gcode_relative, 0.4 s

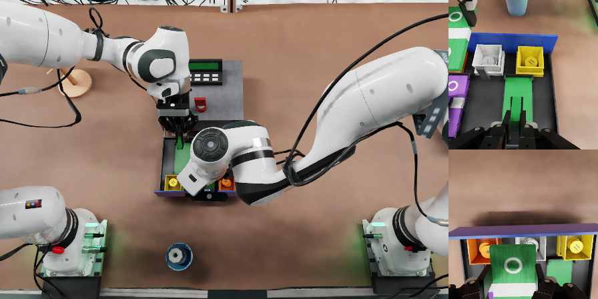R 144 77 148, 8 6 -100, 0 100 6, 54. L 288 179 122, -58 4 -82, 1 100 4, 13. Camera -99 22 1033, 36 1 -93, 0 -100 -1

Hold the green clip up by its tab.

T1 G91 G1 X6.1 Y47.2 Z-10.3 A0.4 B0.3 C-0.3 S14.2
T2 G91 G1 X9.0 Y0.7 Z3.6 A-0.1 B8.2 C-0.2 S0.0
